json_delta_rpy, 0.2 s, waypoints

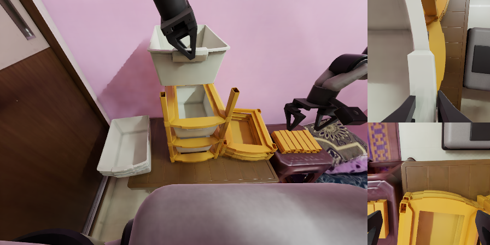R 349 -337 393, -26 1 -97, 0 100 1, 89. L 422 42 605, 16 -39 -91, -99 -9 -13, 18. Base. Camera 64 59 721, 69 1 -72, 0 -100 -1

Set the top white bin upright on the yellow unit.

{"right": {"position": {"x": 0.1, "y": 0.0, "z": 0.0}, "rotation": {"roll": 0.0, "pitch": 0.0, "yaw": -0.1}}, "left": {"position": {"x": 2.2, "y": -10.9, "z": -2.7}, "rotation": {"roll": 0.0, "pitch": -0.1, "yaw": 0.0}, "grip": 0.05}}
